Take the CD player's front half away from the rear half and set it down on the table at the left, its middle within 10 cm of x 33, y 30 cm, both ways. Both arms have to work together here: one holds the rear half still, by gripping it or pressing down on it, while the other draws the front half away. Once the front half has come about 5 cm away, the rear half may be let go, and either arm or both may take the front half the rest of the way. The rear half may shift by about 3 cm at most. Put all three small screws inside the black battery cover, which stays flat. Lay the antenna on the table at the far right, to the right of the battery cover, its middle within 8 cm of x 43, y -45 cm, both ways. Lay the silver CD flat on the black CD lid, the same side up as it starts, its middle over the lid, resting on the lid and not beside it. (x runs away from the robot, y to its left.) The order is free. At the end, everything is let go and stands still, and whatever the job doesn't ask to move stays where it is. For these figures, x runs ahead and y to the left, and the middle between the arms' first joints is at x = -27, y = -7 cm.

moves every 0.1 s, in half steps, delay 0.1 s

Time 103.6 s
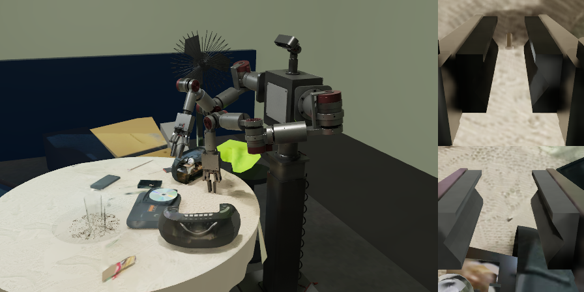C520 R446671692477588459412499548027e490635770 L491711680503599511597500475014e535613628

R514532486502496498500 L504460492
R546538460506492498500 L514430464
R578538436510488496500 L526406440
R608518430510486496500 L538422404
R622500438510486496500 L548450382
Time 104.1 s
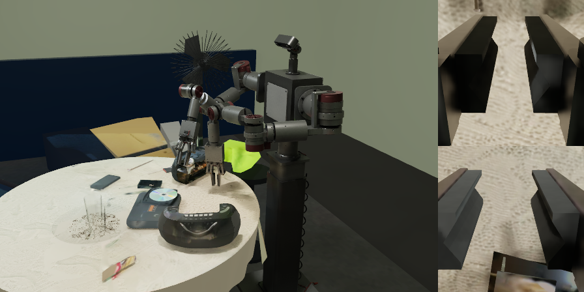C520 R457679683481591463410499543027e496634766 L497697671504599510597499474015e535606614

R632524454510484494500 L556480370
R634552470510484494500 L558496370
R596582492510484496500 L550494388
R572606502510484496500 L542486408
R546602504510488496500 L526480444e534506450
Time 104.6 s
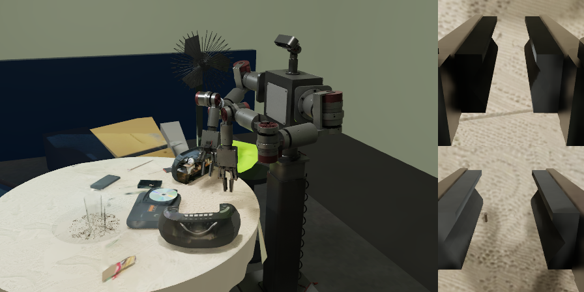C520 R485691674489594468405499531027e510634759 L511691642503599510597499474015e544605584

R526590504508492498500 L514480468e518504474
R512560502504494498500 L506490488
R506538504 L500496496
R500516502
R500506500
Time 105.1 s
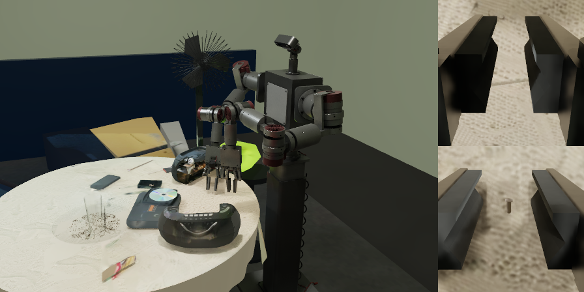C520 R490707675493596472403500525027e512639760 L514689636503599510597499475015e549605577

hold
hold
hold
hold
R500502500502500500489
R500504500502500500489
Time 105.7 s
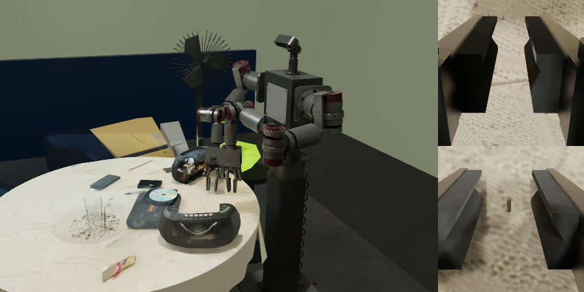C520 R490708675493596472403500525026e512639761 L514689636503599510597499475015e549605577

R500504500500500500492
R500506500
R500506500
R500504500
R500504500
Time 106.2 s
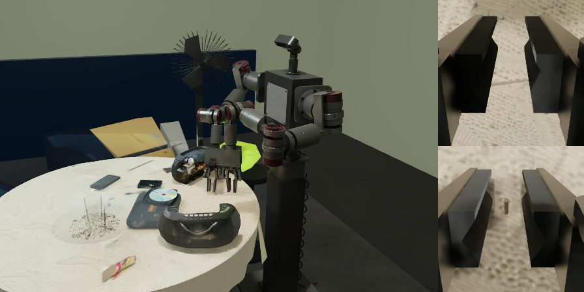C520 R490709675493596472403500525017e512639760 L514689636503599510597499475015e549605577

R500504502
R500506502
R500506502
R500506500
R500506500
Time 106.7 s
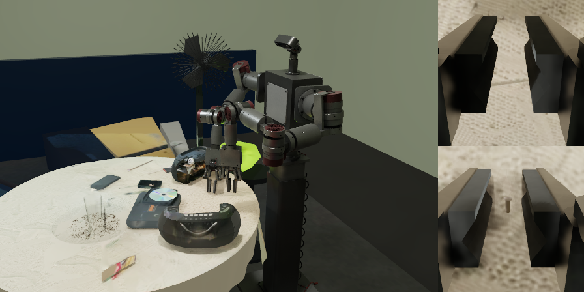C520 R490710675493596472403500525017e512639761 L514689636503599510597499475015e549605577

R500504500e488500504
R500504502e488500504
R496504502
R498506500
R500506500
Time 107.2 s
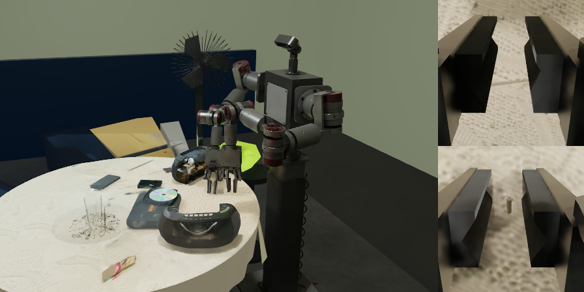C520 R490711675493596472403500525017e510640761 L514689636503599510597499475015e549605577

R500500500
hold
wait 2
R500502500500500500483
R500502502500500500483
R498502502500500500493
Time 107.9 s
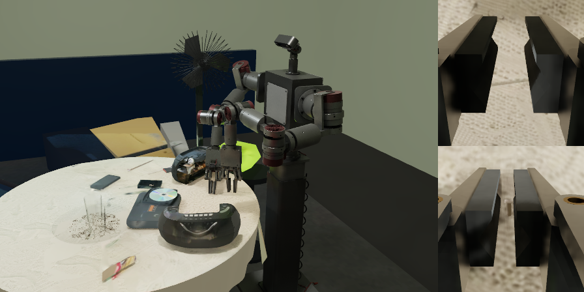C520 R491711675493596472403500524005e510640761 L514689636503599510597499475015e549605577

hold
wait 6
R500492500
R498482500500502500498
R490460500498506502498
R482444498496506504498
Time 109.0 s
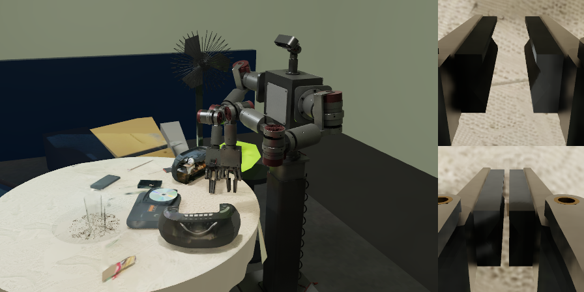C520 R491711675493596473403500525003e510640761 L514689636503599510597499475015e549605577

R470440498494506504498
R462440498494508502498
R454444498494508502498
R450448498494508504498
R444454500494508504498
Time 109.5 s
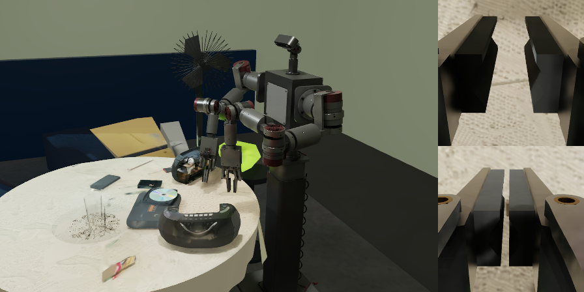C520 R481695675488594469405498532003e506636761 L514689636503599510597499475015e549605577

R440458502494508502498
R436464504494508502498
R438470504494508502498
R436474506496508502498
R434480508496510502498
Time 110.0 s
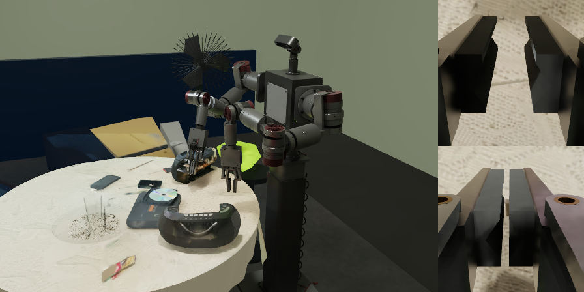C520 R465685677483592465408498539003e503632760 L514689636503599510597499475015e549605577

R440486508494510502498e492492502
R436488510494508502498e482496508
R430494516494508504498
R430498516496508502498
R430504518496508502498
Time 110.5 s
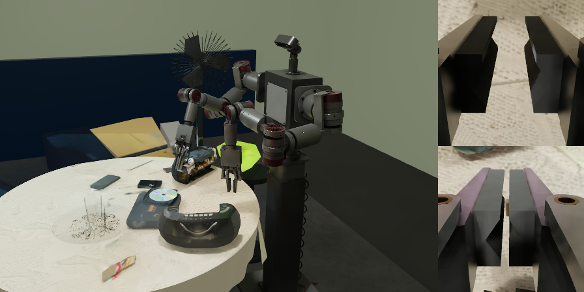C520 R448681679478590461411498545003e502630760 L514689636503599510597499475015e549605577

R432506520496508502498
R432512522494508502498e460510528
R434516524494508502498e460516532
R432522530496508504498
R436524528496508504498
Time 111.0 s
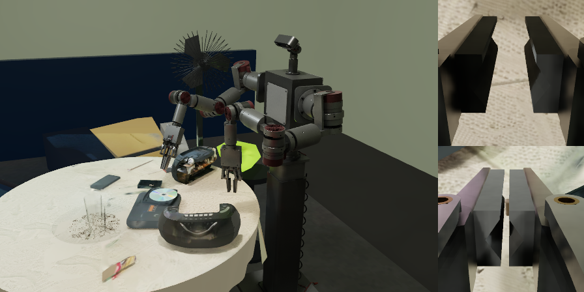C520 R430684684473587459414498552003e494631765 L514689636503599510597499475015e549605577

R440532528494508502498
R442536528494508502498
R448542528496508502498
R452544526496508502498
R458550524494508502498
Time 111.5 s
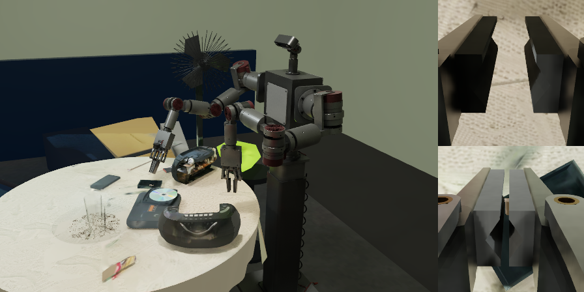C520 R416692691468584457418498557003e490635771 L514689636503599510597499475015e549605577

R462556524494508502498
R476554518496508502498
R486546512498506502498
R494532506
R498522502498502500498
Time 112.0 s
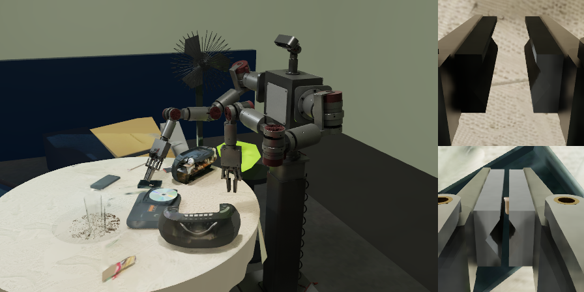C520 R409704695464582456421498562003e490640776 L514689636503599510597499475015e549605577

R500510500
hold
hold
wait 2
R500498498500500500514
R500498500500500500513
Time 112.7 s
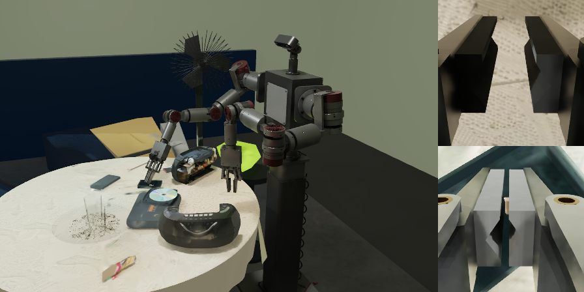C520 R409707695464582456422499562004e490641776 L514689636503599510597499475015e549605577

R500498500500500500510
hold
R500490500
R500480502
R502456504
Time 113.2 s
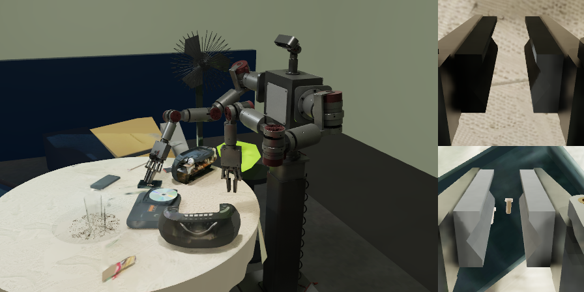C520 R409706696464582456422499562014e490641776 L514689636503599510597499475015e549605577

R506438506
R508416504500500500540
R510400502500500500540
R508404498500500502540
R508418498500500502537
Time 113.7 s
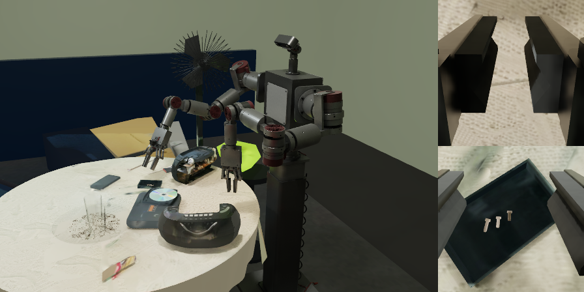C520 R411687697464582456422500563051e490638774 L514689636503599510597499475015e549605577

R506444498500500500525
R504464498500500500512e488488502
R502482500e490496504
R496494502
hold
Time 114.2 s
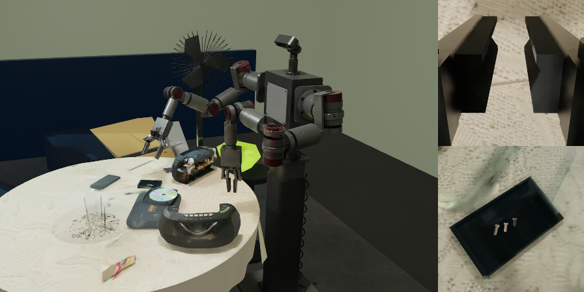C520 R412676696464582456422499563082e488634772 L514689636503599510597499475015e549605577

hold
hold
hold
hold
hold
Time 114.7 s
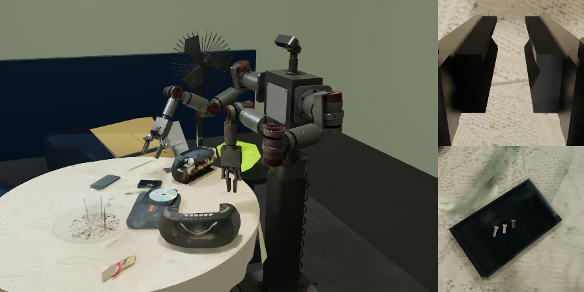C520 R412676696464582456422499563082e488634772 L514689636503599510597499475015e549605577

hold
hold
hold
hold
hold
